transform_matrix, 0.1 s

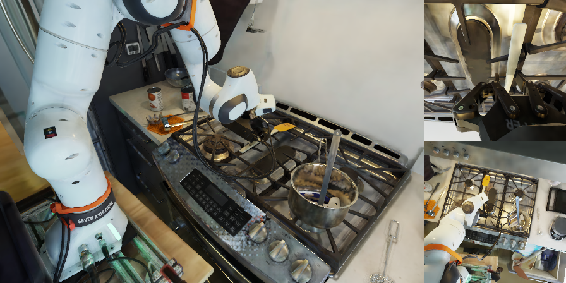R 624 -110 70, 40 -5 -91, 12 99 0, 42. Camera -75 -523 631, 58 57 -59, 69 -73 -2
matrix: -0.906 0.123 0.404 0.624 0.114 0.992 -0.048 -0.110 -0.407 0.003 -0.913 0.070; gripper: 0.042

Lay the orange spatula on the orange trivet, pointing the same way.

matrix: -0.906 0.124 0.405 0.634 0.113 0.992 -0.049 -0.109 -0.407 0.002 -0.913 0.062; gripper: 0.002
